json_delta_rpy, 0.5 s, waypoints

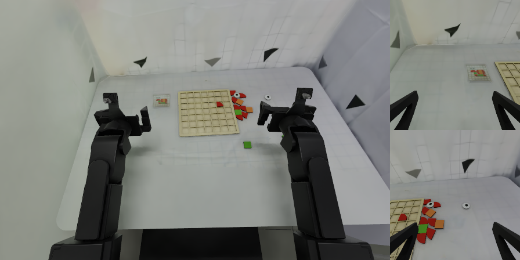R 556 -233 126, 94 -2 -33, -2 -100 -2, 99. L 549 233 109, 93 3 -38, 3 -100 1, 99. Base. Camera 220 24 555, 50 0 -87, 0 -100 0

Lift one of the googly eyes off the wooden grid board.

{"left": {"position": {"x": 0.1, "y": 0.0, "z": 0.2}, "rotation": {"roll": 0.0, "pitch": -0.1, "yaw": 0.0}}, "base": {"forward": 24.8, "left": -0.2, "turn_left": 0.2}}
